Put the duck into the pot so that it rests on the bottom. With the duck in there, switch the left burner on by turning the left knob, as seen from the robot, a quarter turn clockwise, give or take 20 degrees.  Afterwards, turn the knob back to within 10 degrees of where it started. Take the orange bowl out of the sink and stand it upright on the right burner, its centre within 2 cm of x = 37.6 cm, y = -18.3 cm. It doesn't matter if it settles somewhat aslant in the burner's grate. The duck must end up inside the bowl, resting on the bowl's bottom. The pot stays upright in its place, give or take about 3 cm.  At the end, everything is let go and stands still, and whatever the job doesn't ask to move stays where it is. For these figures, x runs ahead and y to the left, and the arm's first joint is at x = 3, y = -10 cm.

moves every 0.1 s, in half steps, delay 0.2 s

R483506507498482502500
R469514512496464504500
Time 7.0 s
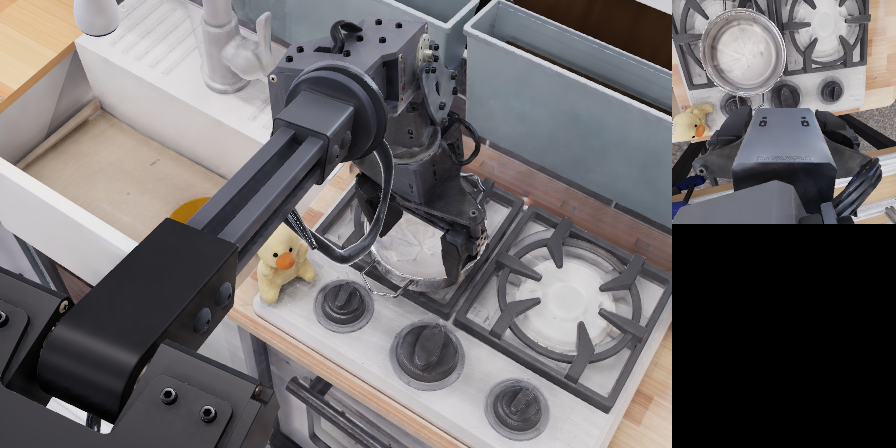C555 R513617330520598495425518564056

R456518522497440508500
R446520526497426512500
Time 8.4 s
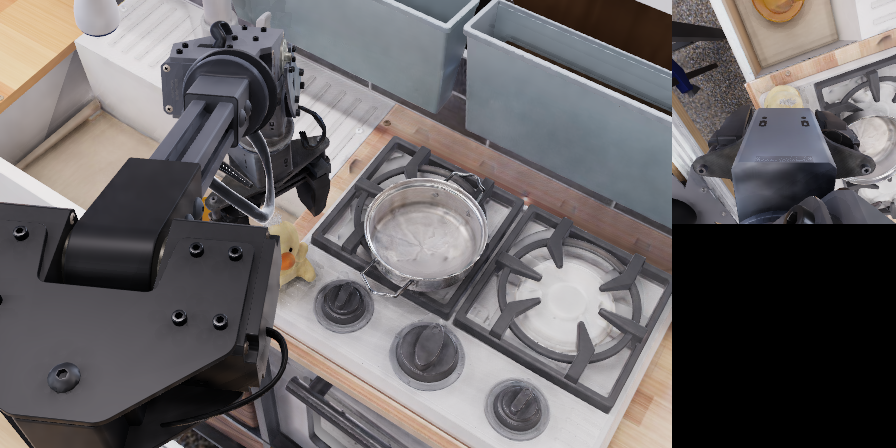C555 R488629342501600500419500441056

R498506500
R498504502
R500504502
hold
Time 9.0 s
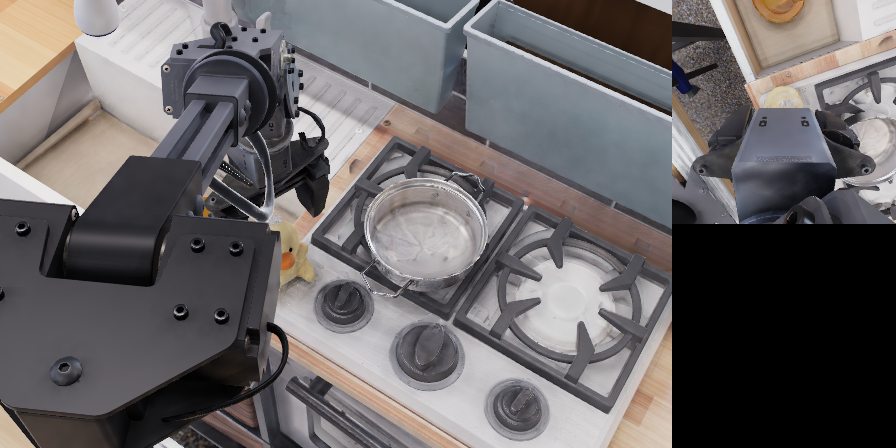C555 R488629342501600500420501441056

hold
R504522498
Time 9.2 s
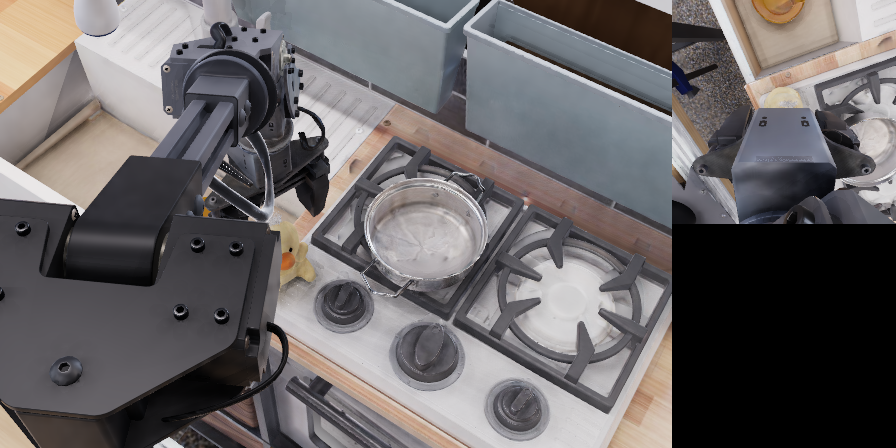C555 R488629342501600500419500441056

R508542497
R508548495
R506544494
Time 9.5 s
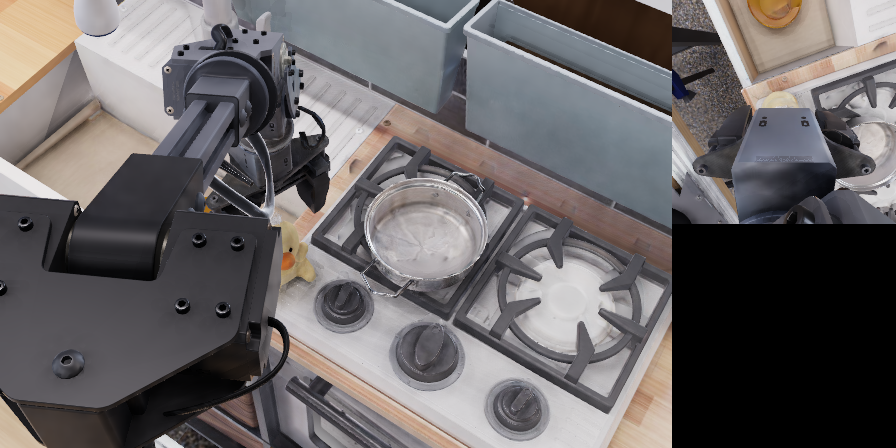C555 R488632343501600503420502441056

R504526496498498500461
R504510494498500500461
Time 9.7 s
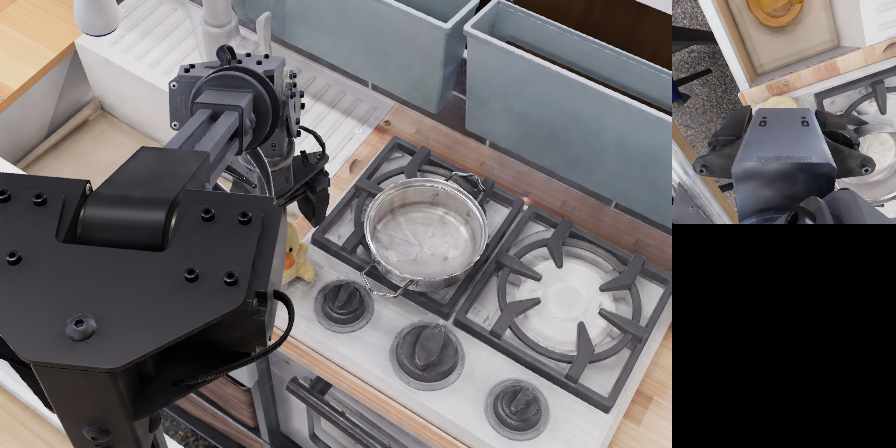C555 R488637343501600502420502440056

R504502496500500500475
R504500496500500500492
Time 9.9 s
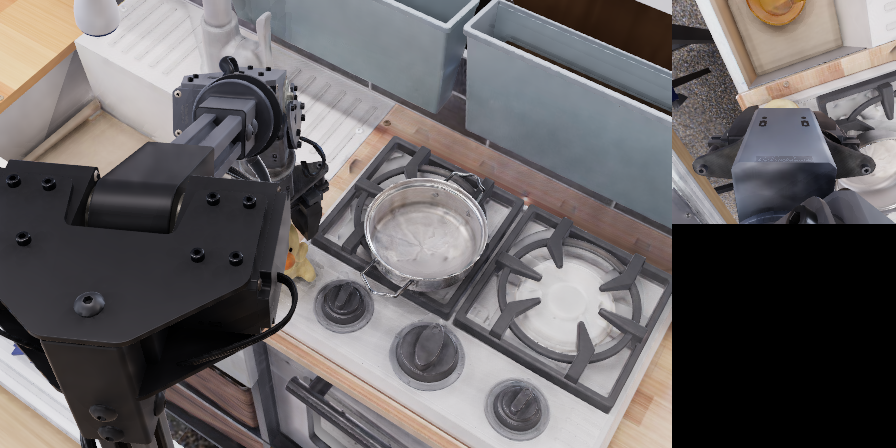C555 R488638343501600502420501440026

R502502496498500500492
R504500496498500500492
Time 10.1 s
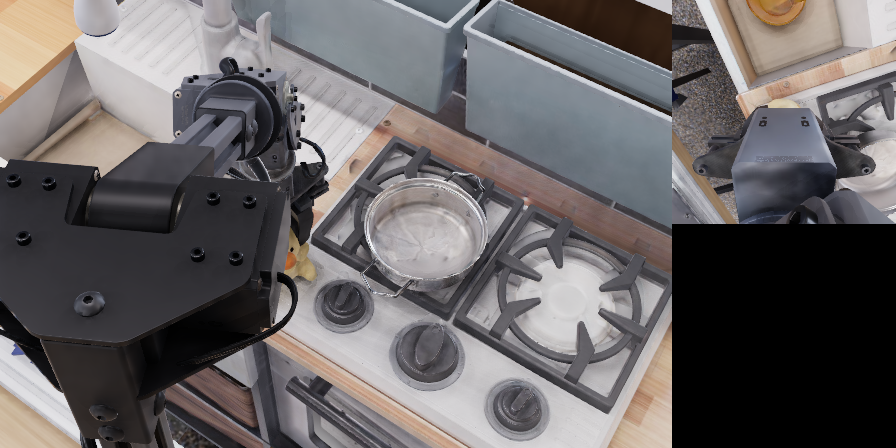C555 R488638343501600502420501440026

hold
hold
hold
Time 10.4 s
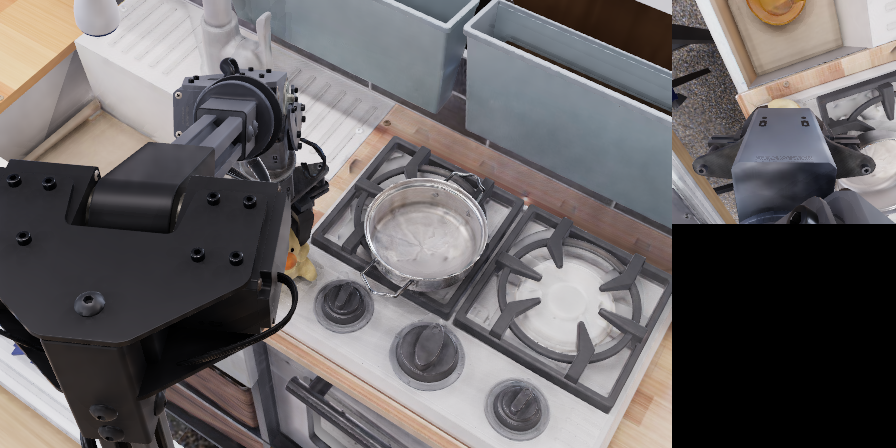C555 R488638343500600502420501440026

hold
hold
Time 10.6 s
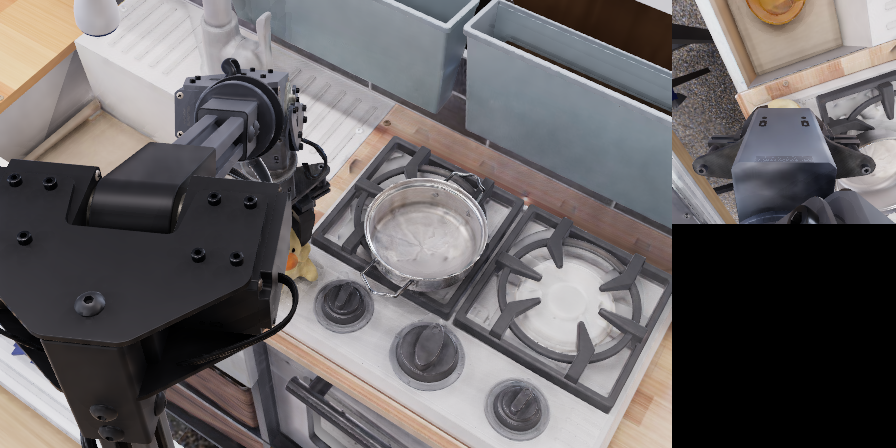C555 R488638343500600501420501440026

R500488500
R500476500
R500444500
R500416502
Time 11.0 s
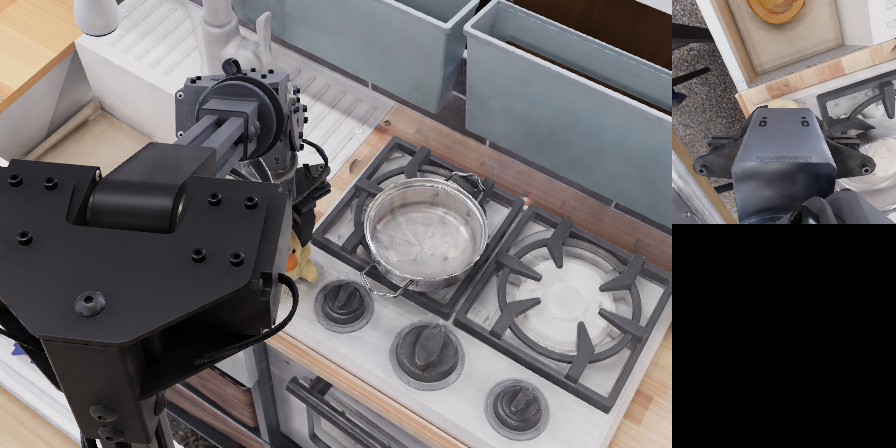C555 R488638342500600499420500440026

R523408512506508500490
R543416515506516498490
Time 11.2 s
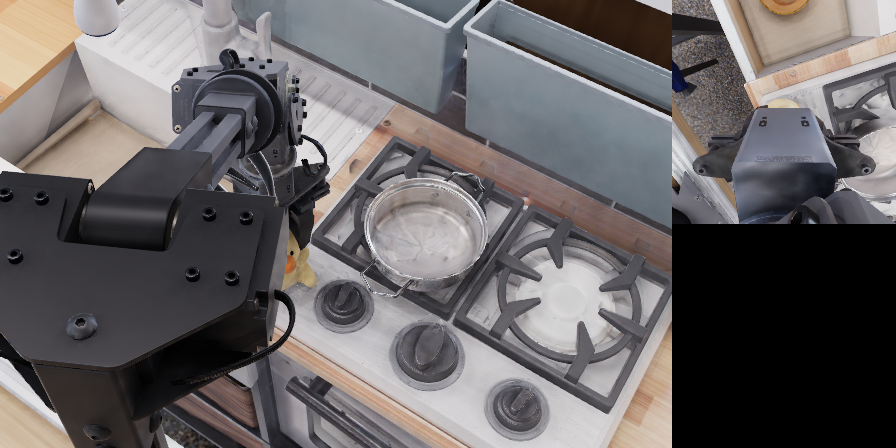C555 R488631341500600497420498440026

R584452520504538498490
R614480523504556498490
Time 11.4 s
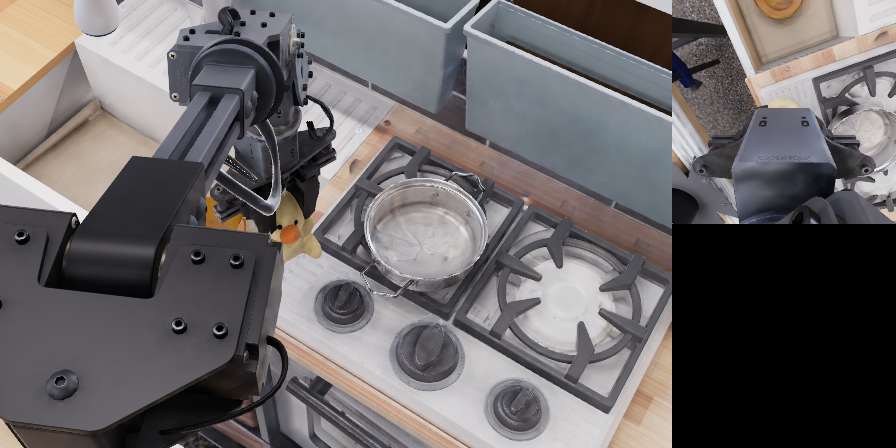C555 R493621343500600499416500446026

R626502520502558500490
R622522519498552500490
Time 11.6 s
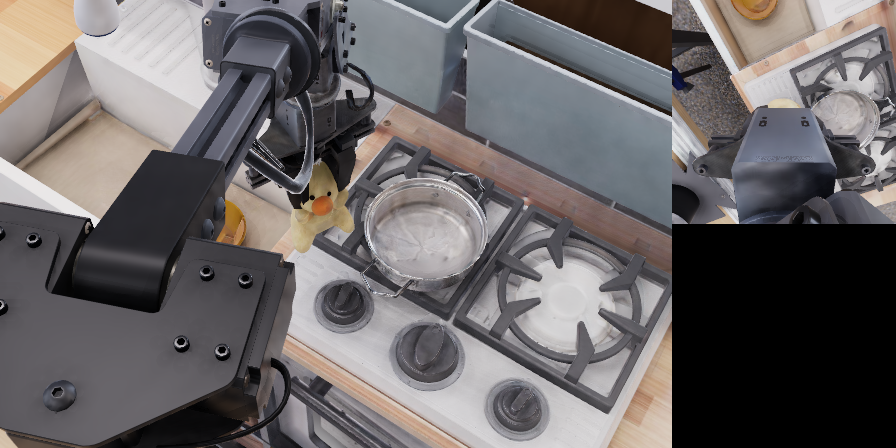C555 R505619346501600502408502461026

R581536512496532502490
R541542505496512502490
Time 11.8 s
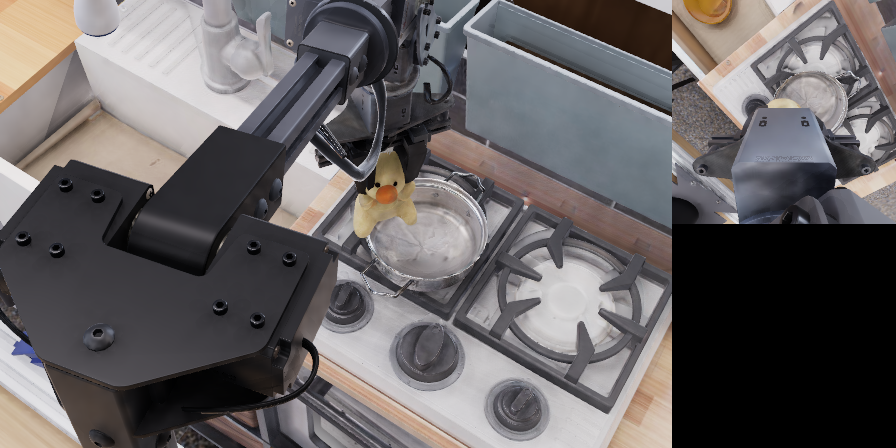C555 R513621347502600502404502473026

R516526503
R506508506
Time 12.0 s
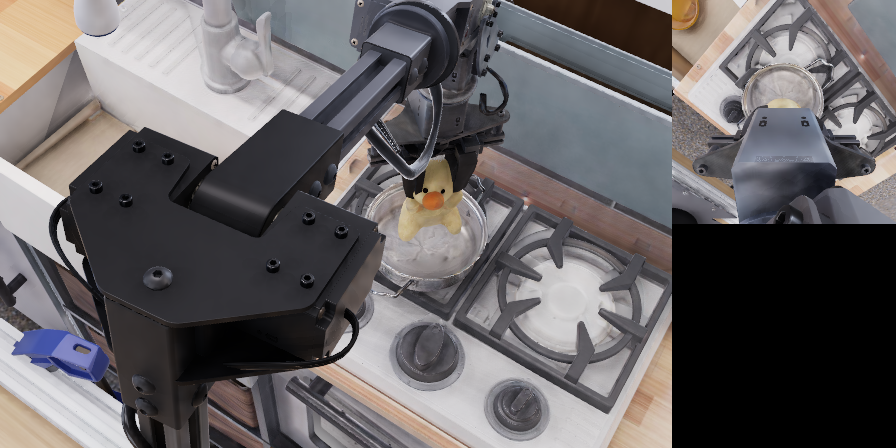C555 R518625347500600499402500479026

R500500504
R502500506
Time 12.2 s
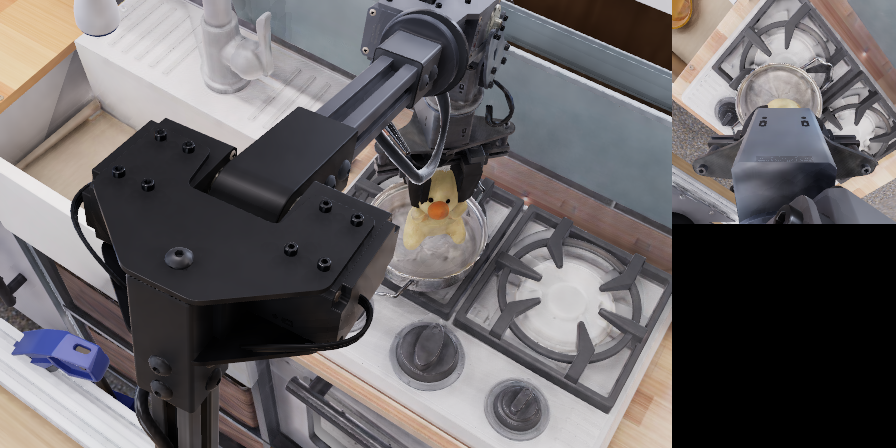C555 R518626347500600499402500479026

R502500506
R502500506
R500500504
hold
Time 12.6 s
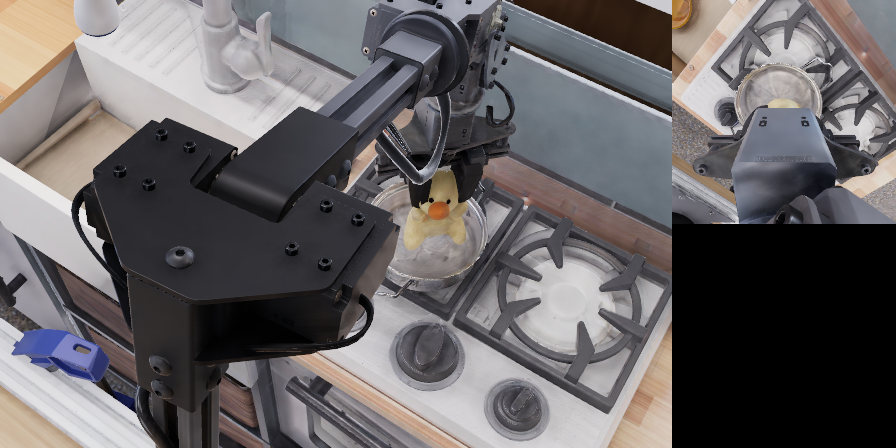C555 R518626347500600499402500479026

hold
hold
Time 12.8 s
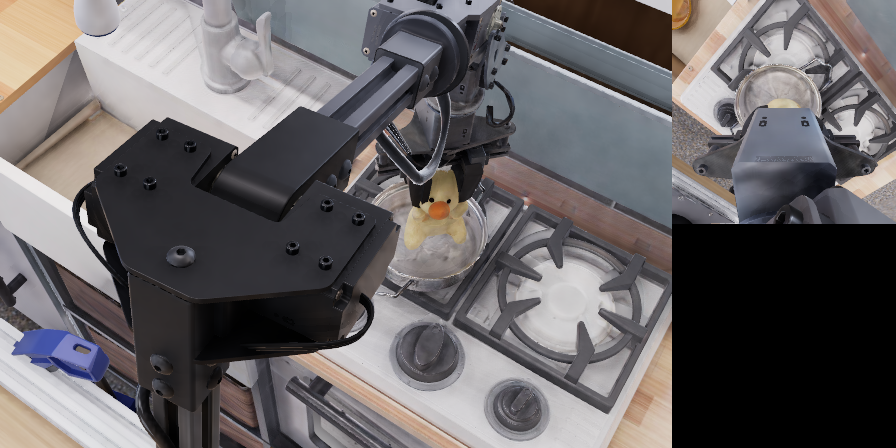C555 R518626347500600499402500479026

hold
R500516504
R500534506
R498540500
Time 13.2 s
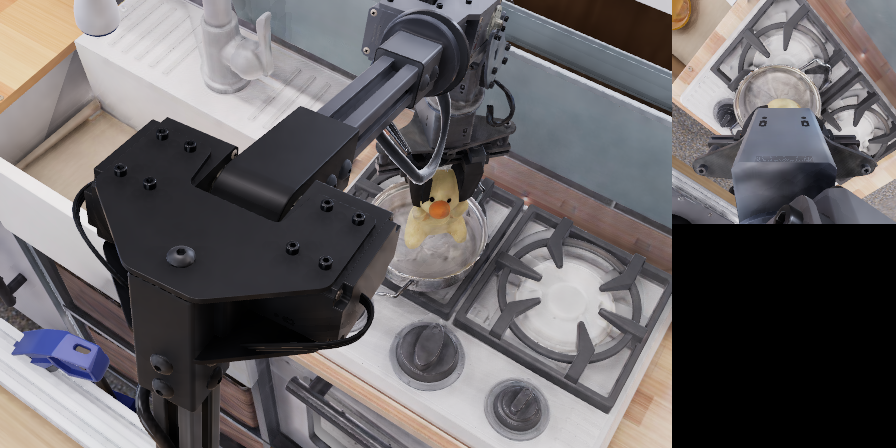C555 R519627348501600501402501479026

R496534498
R496520496
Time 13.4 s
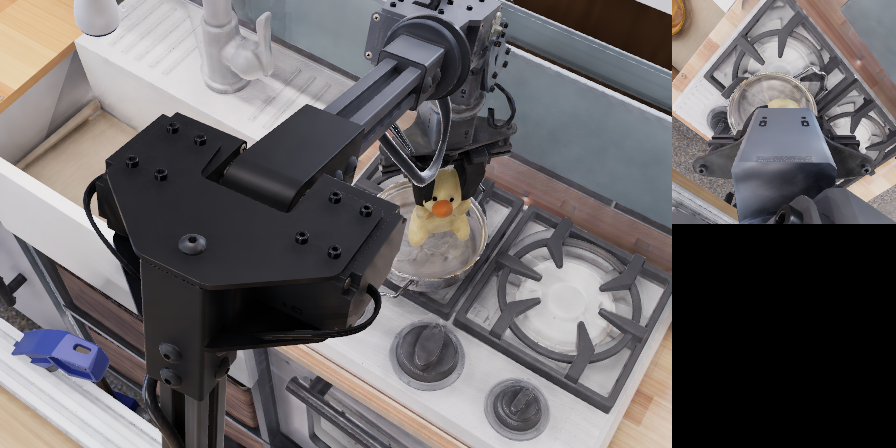C555 R519630349502600502402502479026

R496510494
R498504494
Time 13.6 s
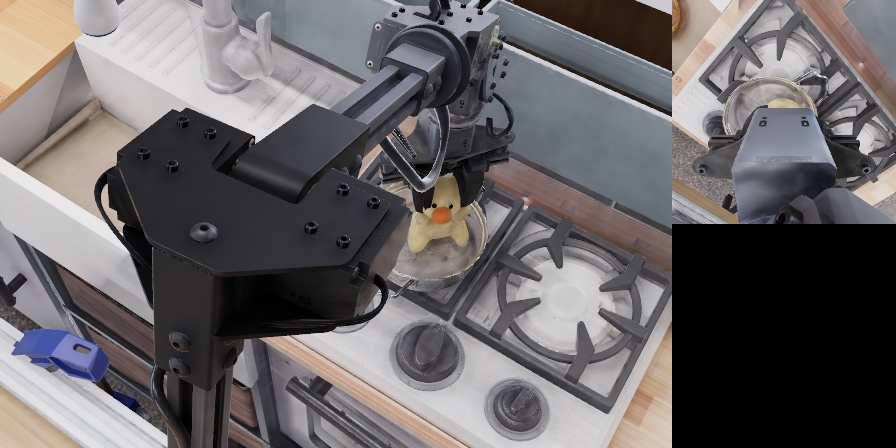C555 R519632349501600501402502479026

R498504494
R496502496
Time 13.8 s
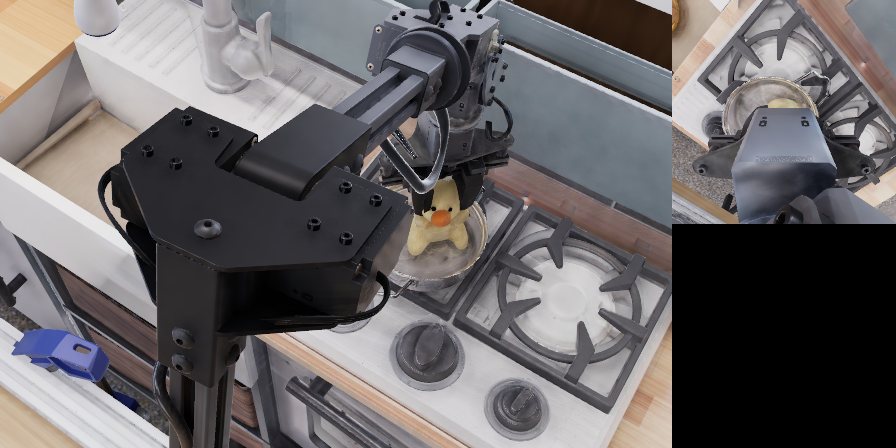C555 R519632349501600501402501479026

R496502496
R498502496
R498502498
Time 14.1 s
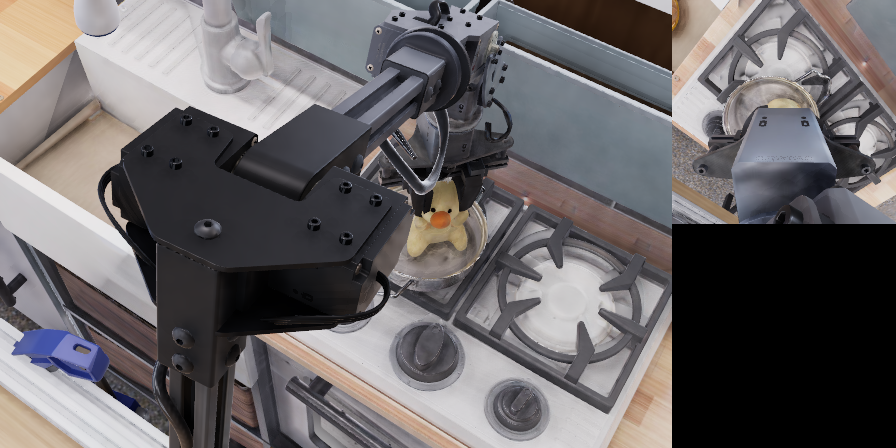C555 R519632349501600501402501479026

hold
hold
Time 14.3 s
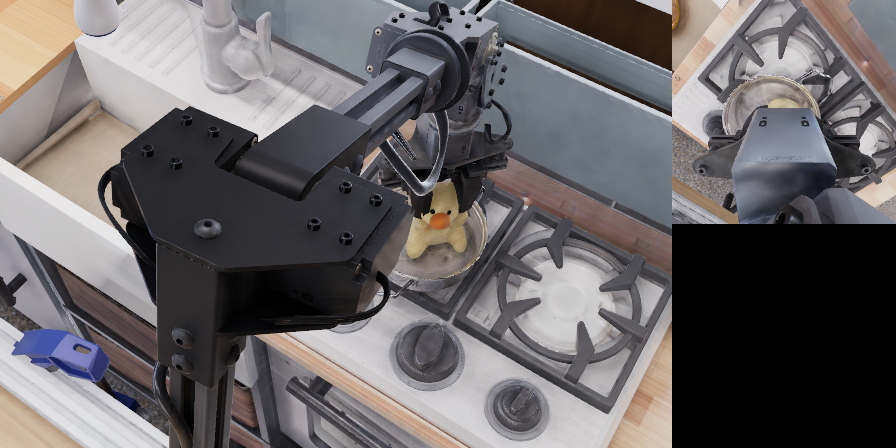C555 R519632349501600501402501479026

R500500498500500500526
R500498498500500500526
R500498500500500500518
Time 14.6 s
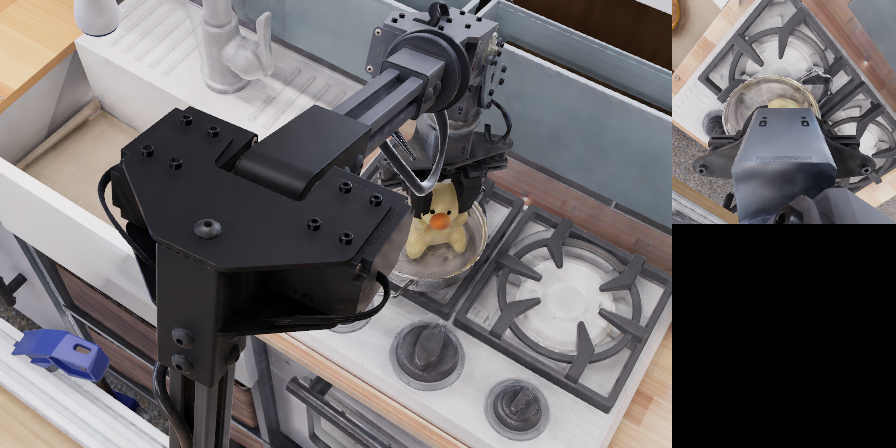C555 R519632349501600501402501479033

hold
hold
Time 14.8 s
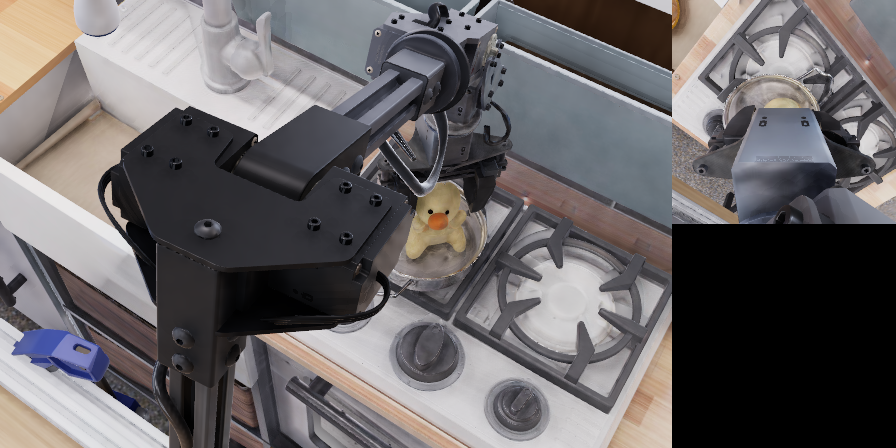C555 R519632349501600500402501479051

hold
R500478500
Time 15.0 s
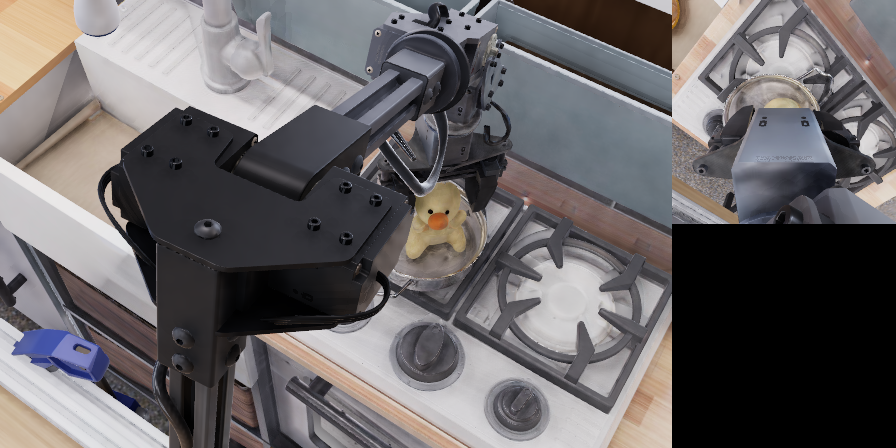C555 R519632349501600500402501479051

R500458500
R489448487502504500500
R481438483508508497500
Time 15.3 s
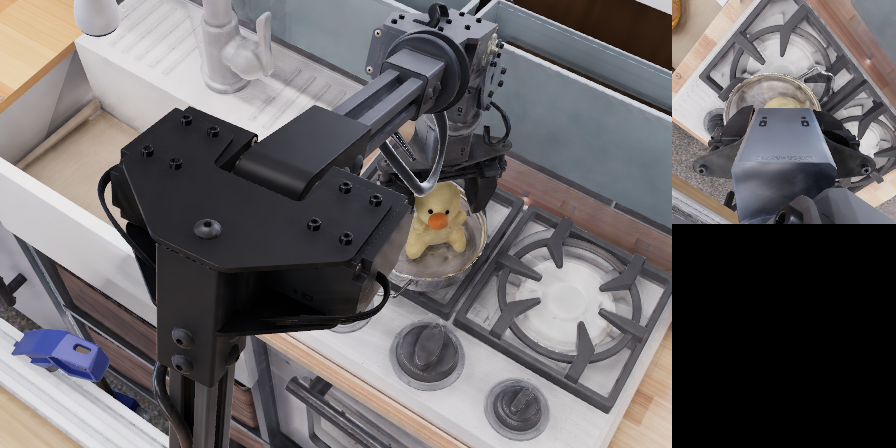C555 R518629348500600499402500479051

R457464459516534497495
R435496439526556498495
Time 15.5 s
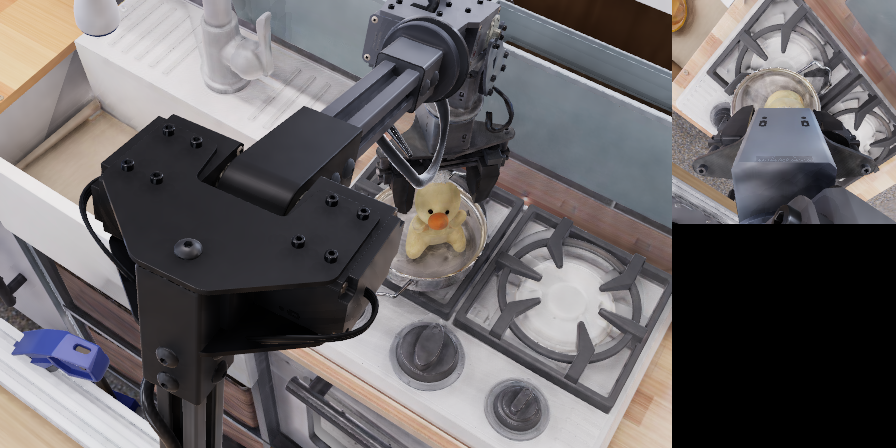C555 R518624347502600502402502482051

R422518430532564498472
R422520432536568495474
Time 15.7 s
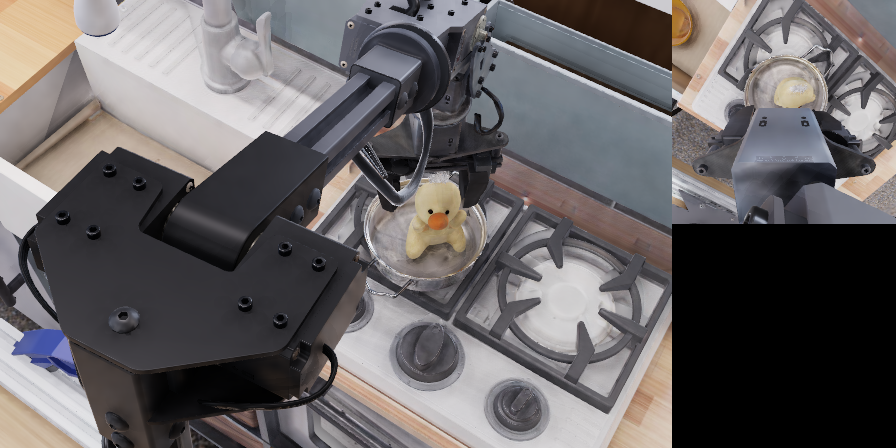C555 R512625341503600509400503505047

R438548453522540496485
R454570476512512497500
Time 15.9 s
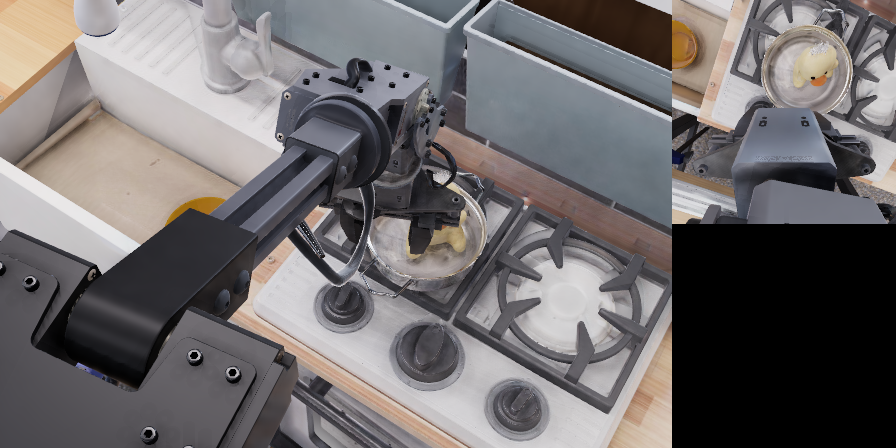C555 R504628335508598520406500534023

R479570494
R492562501
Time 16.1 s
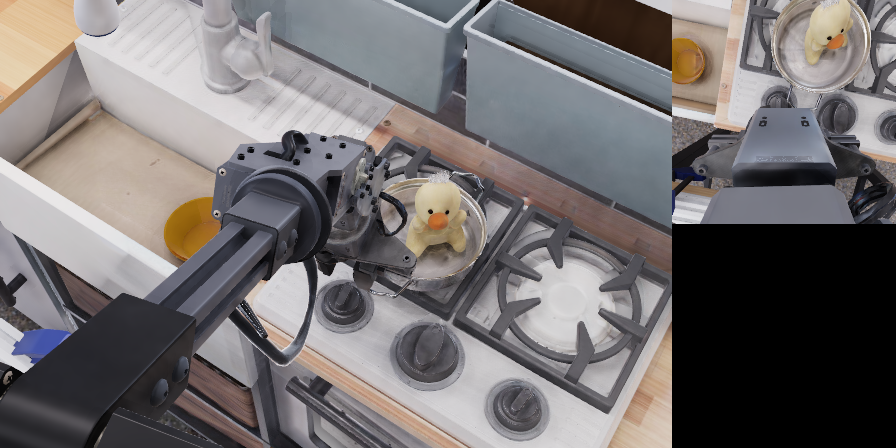C555 R500633333511596527408499540021

R500534506
R500514500
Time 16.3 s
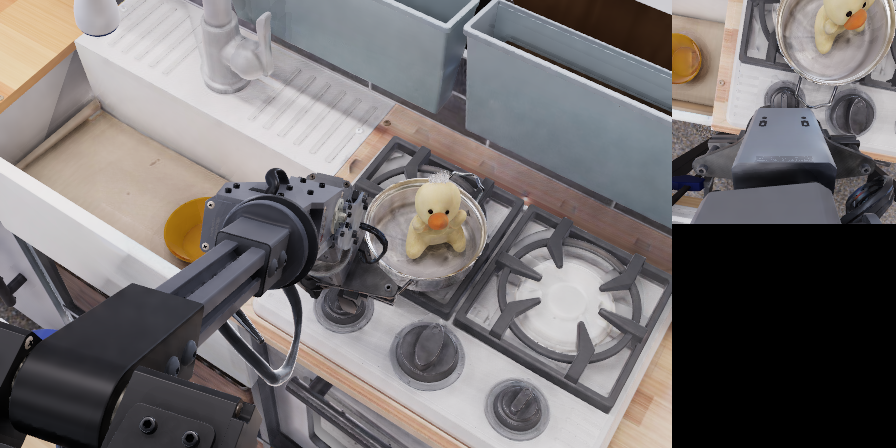C555 R499640333511596526408499540021

hold
hold
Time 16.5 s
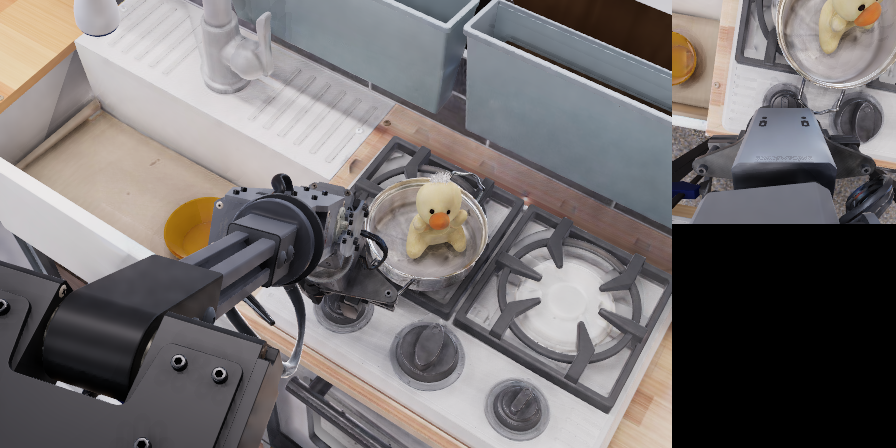C555 R499641333510596525408499540021

hold
R500510498
R498520496
R498524494
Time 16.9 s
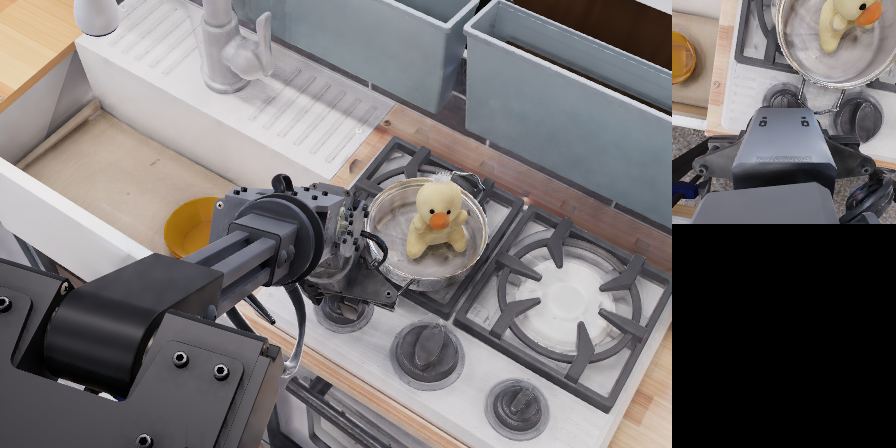C555 R499642333511596526408500539021

R498524494
R498514498
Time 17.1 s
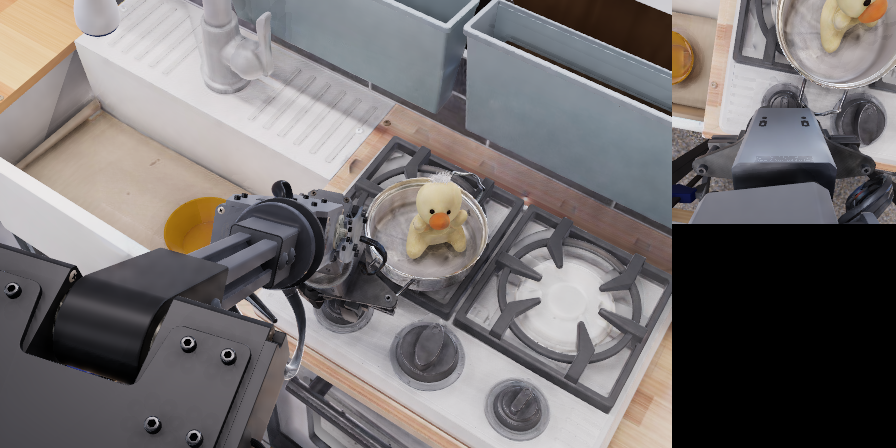C555 R499643333511596526408500539021

R498506498
R500502500500500500479
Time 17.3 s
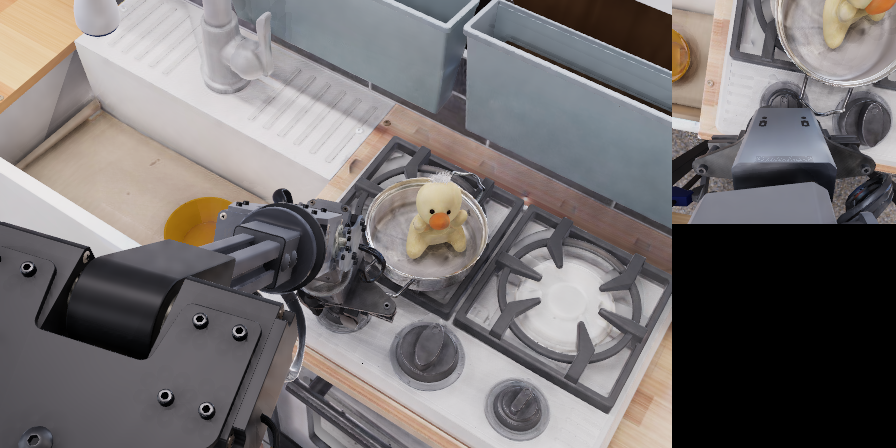C555 R499645333511596525408500539021

R500502500500500500479
R498500500500500500491
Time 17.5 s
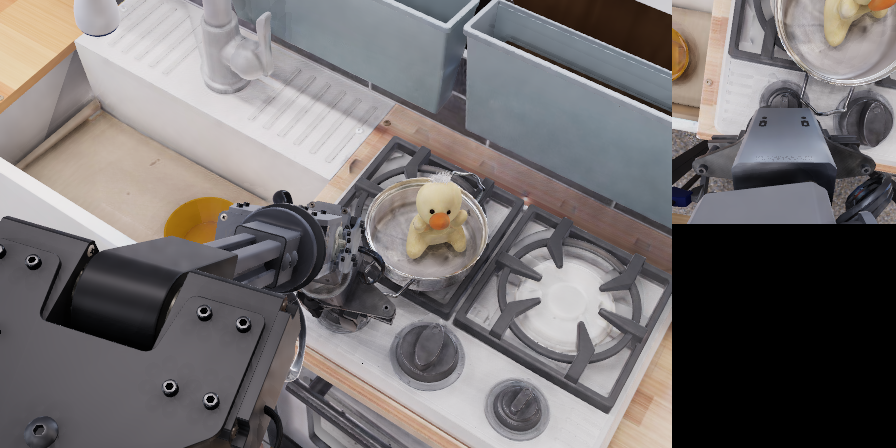C555 R499645333511596525408500539010

R498504498498498500494
R500502500498498500494
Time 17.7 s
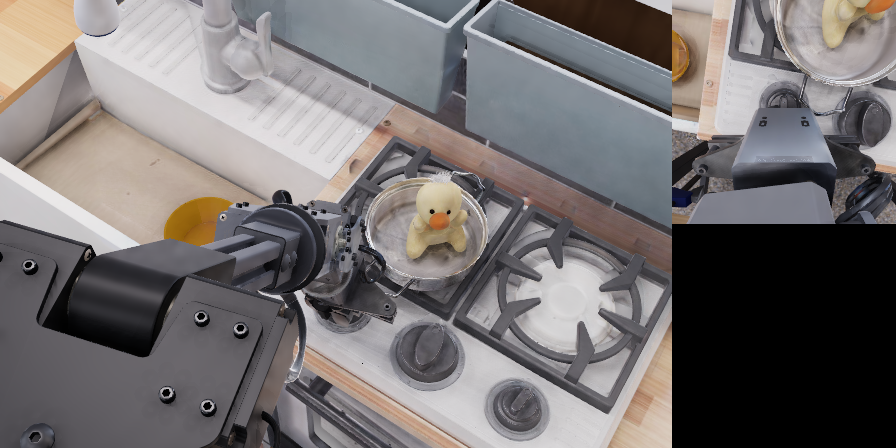C555 R499645333511596526408500539007

R500502500498500500494
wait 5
R496500500500526500494
R492498503500554500494
R490498505498572500494
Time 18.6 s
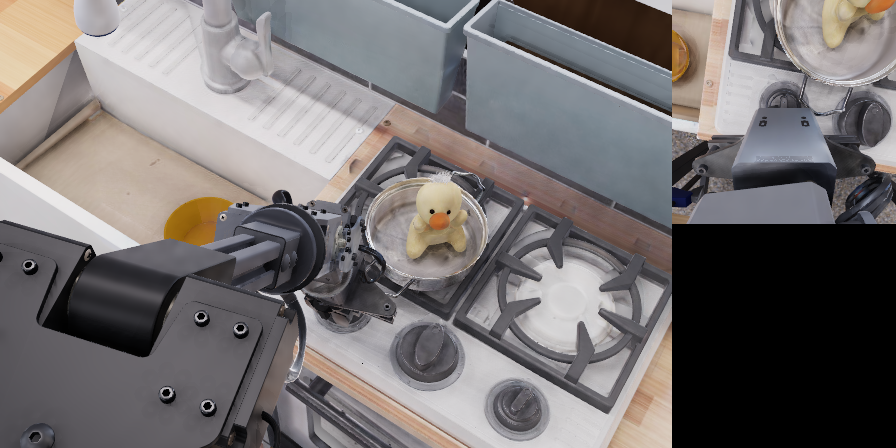C555 R499645333515596524415500552007

R490498505496586500493
R491498509496594500493
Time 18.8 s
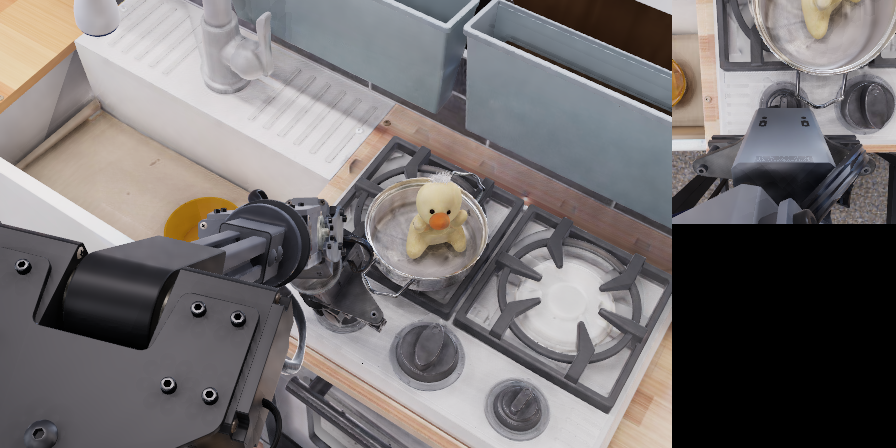C555 R498645334519596521428499569008

R491498511496600500493
R495500510496596500493
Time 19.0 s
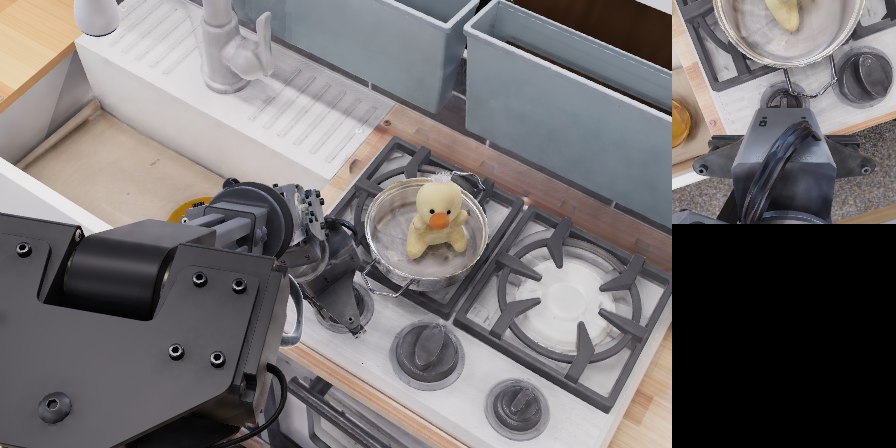C555 R497645335524596513457498590008

R497500508496594500493
R499500508496580500493
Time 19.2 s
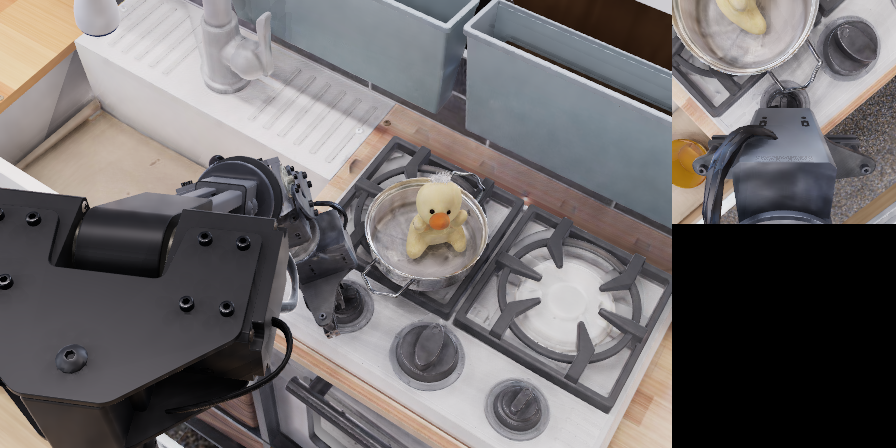C555 R497645337527596501500499600008

R500500506496568500494
R500500502496538500493
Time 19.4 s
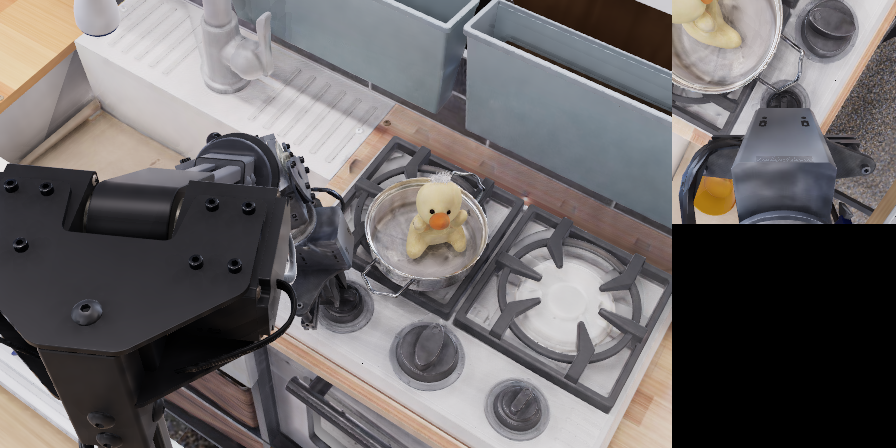C555 R497645337527596495522499598007

R500500500498512502494
hold
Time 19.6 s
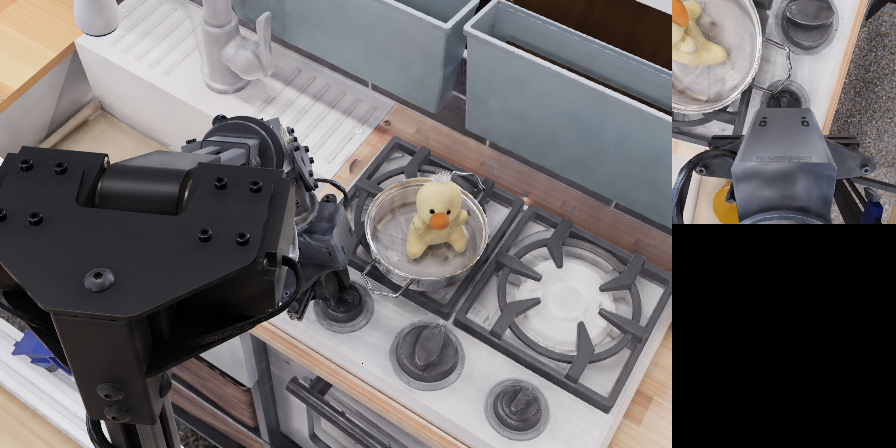C555 R498645338526596491536499593007

hold
R498498496498476502494
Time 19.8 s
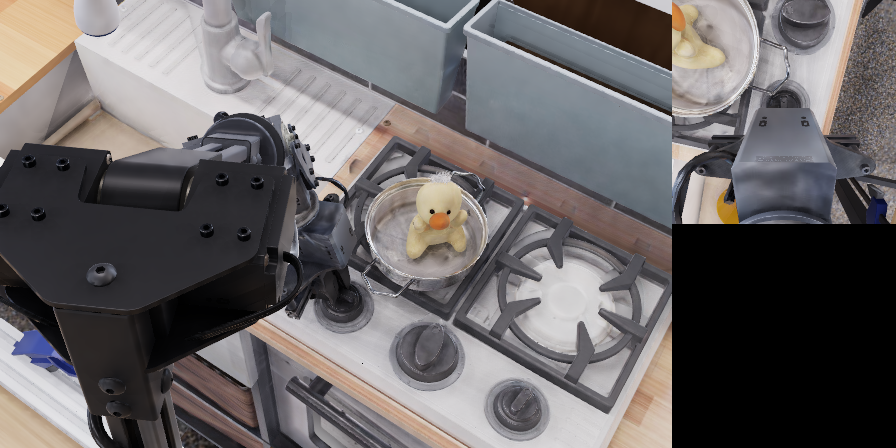C555 R498645338526596491535500594008

R497498492498448502494
R498496494502420500493
R497494490504406500493
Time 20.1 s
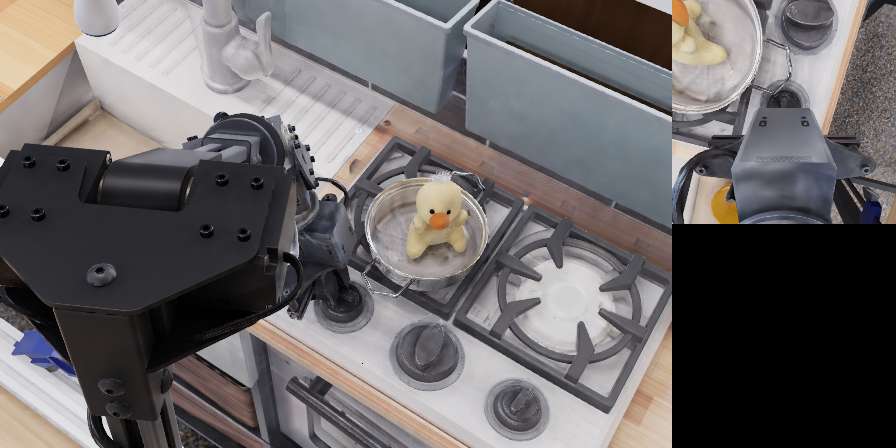C555 R497645337526596493522501597008

R499496490502400502493
R503496488502396500493
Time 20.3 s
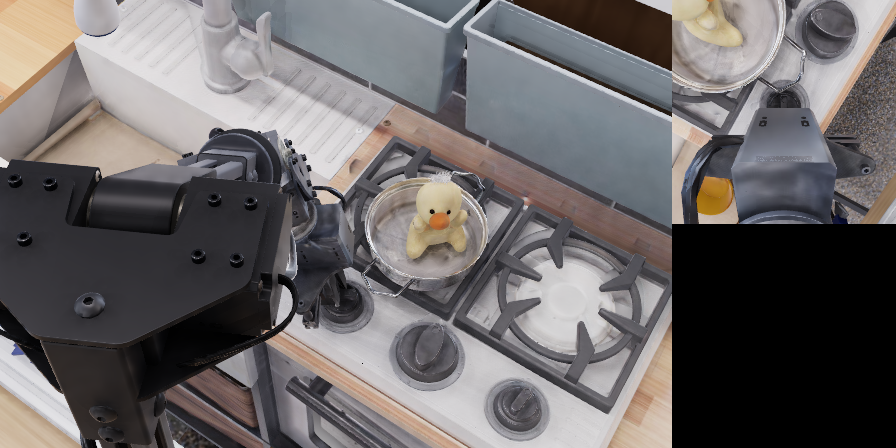C555 R497645336526596504478502598008

R507496489504398500493
R507496491504406502493
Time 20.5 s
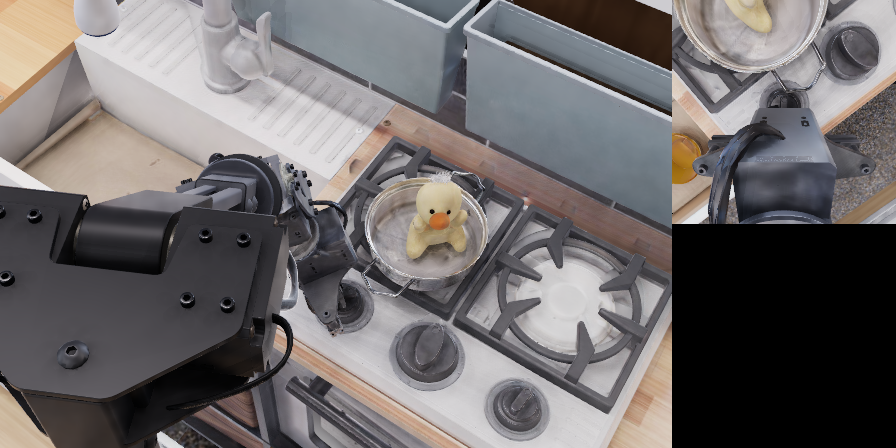C555 R497645335524596511450502587008

R508496493502422502493
R510496495502436502493
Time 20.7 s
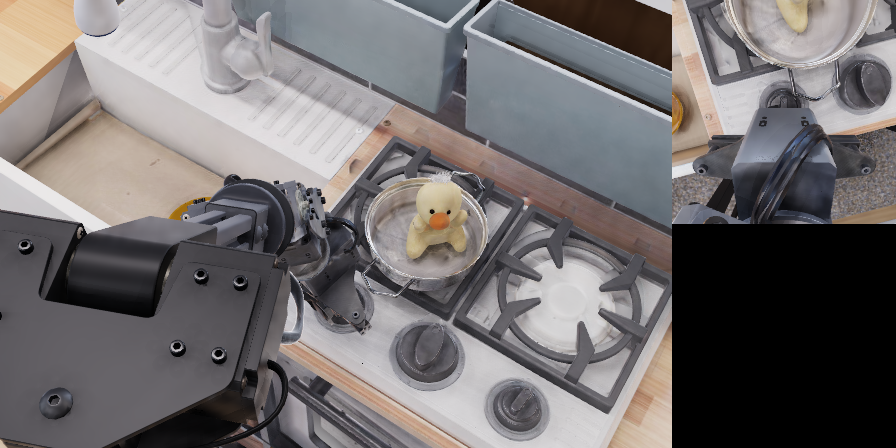C555 R498645333518596519422502562008

R506496498504466500493
R502496498
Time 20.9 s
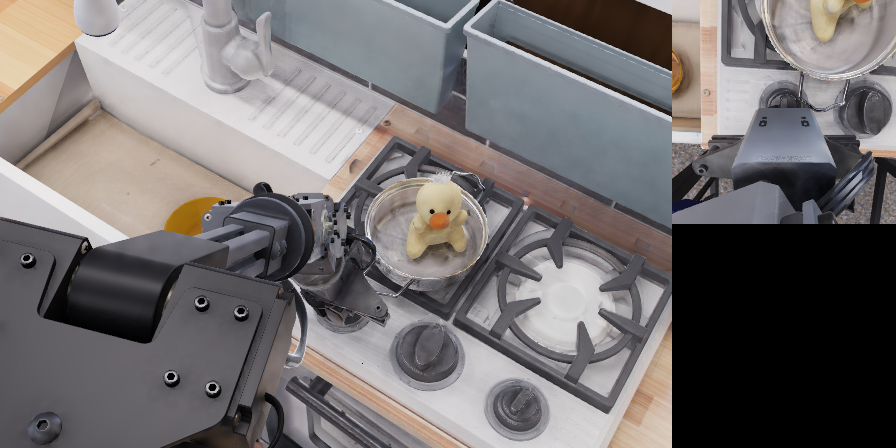C555 R499645333512597523408502539008

hold
hold
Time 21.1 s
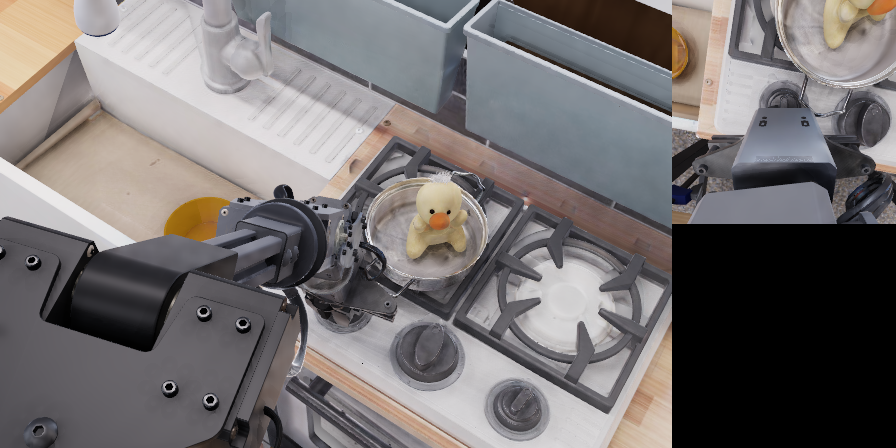C555 R499645333511597524408501539008

hold
R500496498500500500515
